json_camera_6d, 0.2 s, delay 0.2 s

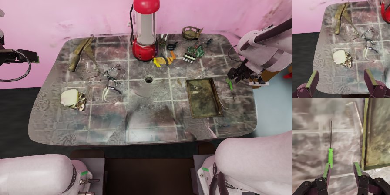R 455 -89 895, -18 46 87, -98 2 -22, 51. L -400 -123 556, -1 -9 100, 100 -1 1, 91. Camera 849, -1 -42 -91
{"right": {"position": [0.455, -0.089, 0.895], "rotation": [0.114, 0.889, -0.444, -0.976, 0.018, -0.216], "gripper": 0.051}, "left": {"position": [-0.400, -0.123, 0.556], "rotation": [-0.010, -0.996, -0.090, 1.000, -0.011, 0.012], "gripper": 0.091}}

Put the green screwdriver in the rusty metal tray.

{"right": {"position": [0.469, -0.092, 0.891], "rotation": [0.117, 0.903, -0.413, -0.993, 0.095, -0.073], "gripper": 0.043}, "left": {"position": [-0.400, -0.123, 0.556], "rotation": [-0.010, -0.996, -0.090, 1.000, -0.011, 0.012], "gripper": 0.091}}
